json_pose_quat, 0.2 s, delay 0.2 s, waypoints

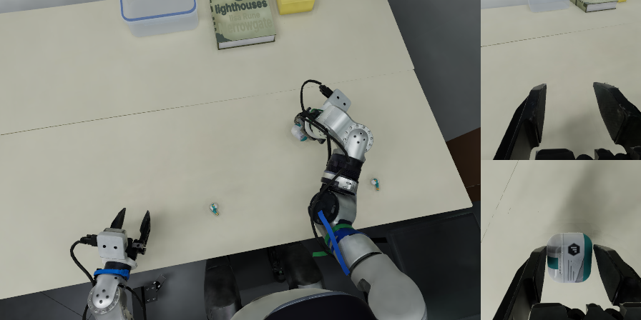R 386 -170 53, 33 2 -94, -76 -58 -28, 45. L 263 256 87, 89 -30 -35, -33 -94 -2, 45. Camera 151 52 762, 26 -6 -96, -23 -97 1
{"right": {"position": [0.386, -0.170, 0.053], "rotation": [0.087, -0.878, 0.449, -0.144], "gripper": 0.045}, "left": {"position": [0.263, 0.256, 0.087], "rotation": [0.088, 0.809, -0.144, 0.564], "gripper": 0.045}}

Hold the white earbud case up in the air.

{"right": {"position": [0.399, -0.125, 0.084], "rotation": [0.275, -0.855, 0.382, -0.218], "gripper": 0.039}, "left": {"position": [0.282, 0.180, 0.096], "rotation": [0.128, 0.756, -0.153, 0.623], "gripper": 0.044}}
